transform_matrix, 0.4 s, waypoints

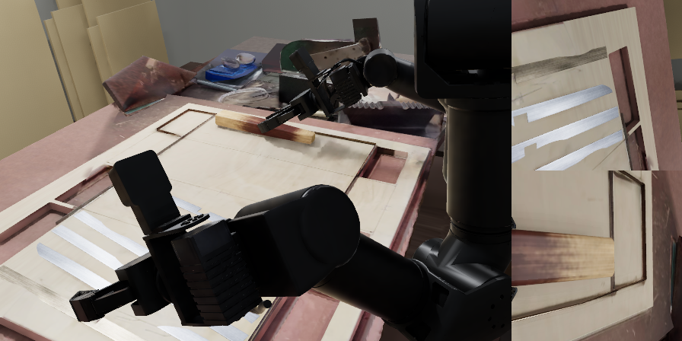R 483 -311 46, 81 -5 -58, -6 -100 0, 45. L 377 438 143, 75 -31 -58, -38 -93 0, 103. Camera 8 830 589, 35 -80 -48, -91 -41 0
right matrix: 0.578 -0.065 0.813 0.483 -0.041 -0.998 -0.051 -0.311 0.815 -0.004 -0.579 0.046; gripper: 0.045
left matrix: 0.539 -0.376 0.753 0.377 -0.215 -0.927 -0.308 0.438 0.814 0.004 -0.581 0.143; gripper: 0.103

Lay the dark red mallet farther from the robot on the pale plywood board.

right matrix: 0.571 -0.066 0.818 0.480 -0.040 -0.998 -0.052 -0.311 0.820 -0.003 -0.572 0.080; gripper: 0.000
